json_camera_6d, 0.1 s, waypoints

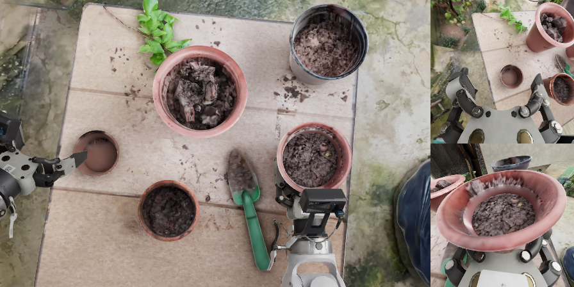R 170 30 842, -1 -97 24, 99 3 15, 109. L -278 -8 778, 42 -60 69, 90 35 -25, 120. Camera 891, 1 -14 -99
{"right": {"position": [0.170, 0.030, 0.842], "rotation": [0.153, -0.240, -0.958, 0.988, 0.032, 0.150], "gripper": 0.109}, "left": {"position": [-0.278, -0.008, 0.778], "rotation": [0.089, -0.725, -0.683, 0.904, 0.347, -0.250], "gripper": 0.120}}

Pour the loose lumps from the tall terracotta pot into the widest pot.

{"right": {"position": [0.171, 0.031, 0.842], "rotation": [0.146, -0.249, -0.957, 0.989, 0.032, 0.143], "gripper": 0.121}, "left": {"position": [-0.277, -0.008, 0.779], "rotation": [0.090, -0.726, -0.682, 0.902, 0.349, -0.253], "gripper": 0.120}}
